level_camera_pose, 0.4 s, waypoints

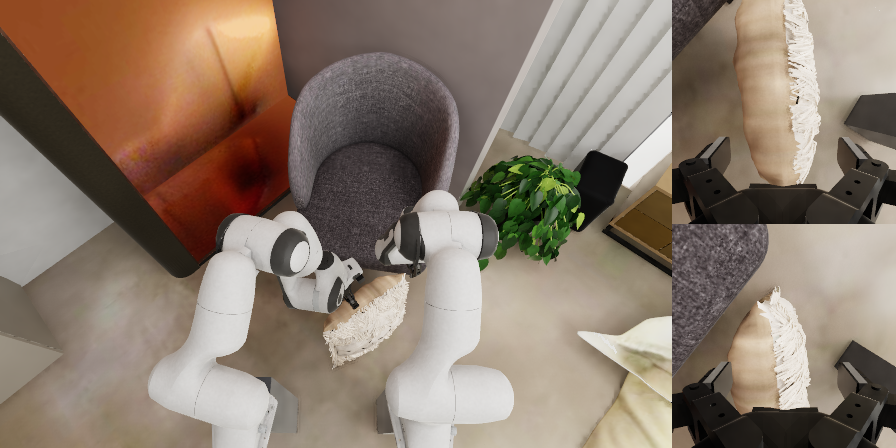R 236 1394 573, 3 99 -17, 51 -16 -84, 85. L 18 1382 456, 24 97 -2, 51 -14 -85, 85. Camera 1961, -2 88 48, 100 2 0
R559848393503599483551484416085 L505845364524597498551486415085

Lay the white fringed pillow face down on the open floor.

R559868396503599484555485418085 L509865364525597500555485418085
